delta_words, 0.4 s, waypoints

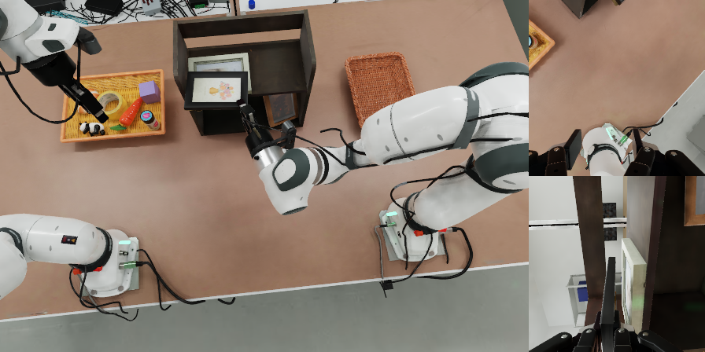R -77 795 473, -40 7 91, 0 100 -8, 14. L -401 642 360, 18 95 -25, 74 -30 -60, 58. Camera 1113, -1 95 31, 100 1 0

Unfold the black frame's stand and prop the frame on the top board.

R right 18 up 51 near 25 tipnear 7 cw 9 tipleft 12 close 14 L right 0 tipaway 0 close 1
